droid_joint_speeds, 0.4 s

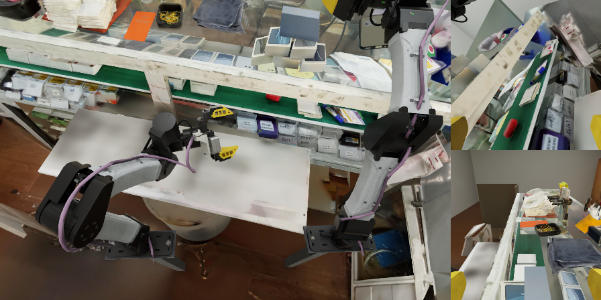R joints -9 121 142 -12 -83 8, 473 -215 523, 26 97 2, 97 -26 2, 89. L joints -29 81 33 51 51 44, 256 20 261, 17 -99 3, -69 -14 -71, 94. Camera -141 41 849, 50 0 -87, -3 -100 -1

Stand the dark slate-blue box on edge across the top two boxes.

[0.00, -0.02, -0.06, 0.07, 0.00, 0.04, 0.04, 0.00, 0.00, 0.00, 0.00, 0.00, 0.00, 0.00]
